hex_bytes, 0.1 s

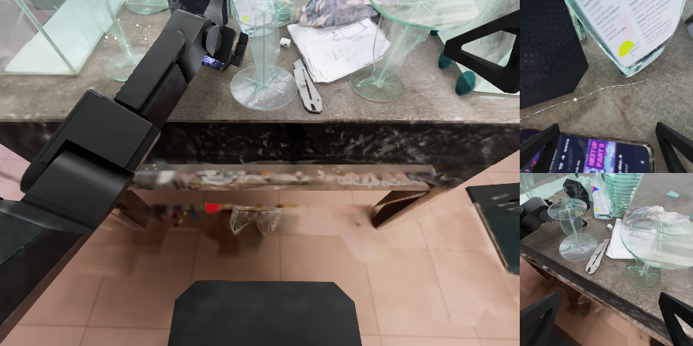R 247 137 254, -43 50 75, 87 0 49, 99. L -87 333 565, 20 58 79, 93 13 -33, 99. Base. Camera 354, 1 86 50, 100 -1 0

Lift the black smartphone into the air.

80080080080080080002B7EE7D67FB8427DD7E6027800800800
